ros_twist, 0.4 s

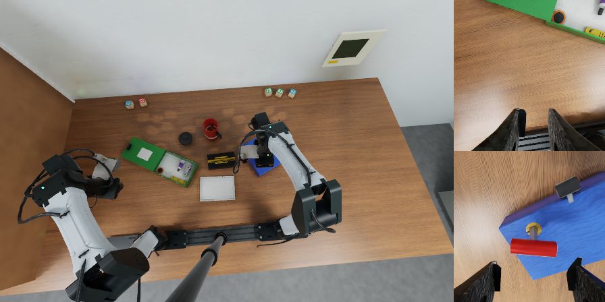R 288 -183 130, -2 -1 -100, 100 -4 -2, 63. L 201 361 214, 20 -5 -98, -20 -98 1, 26. Camera 55 -27 896, 34 -2 -94, -8 -100 -1

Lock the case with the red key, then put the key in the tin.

right_twist: {linear: {x: 0.000, y: -0.001, z: -0.030}, angular: {x: 0.00, y: 0.00, z: 0.00}}
right_gripper: {position: 0.064}
left_twist: {linear: {x: 0.000, y: 0.000, z: 0.000}, angular: {x: 0.00, y: 0.00, z: 0.00}}
left_gripper: {position: 0.026}
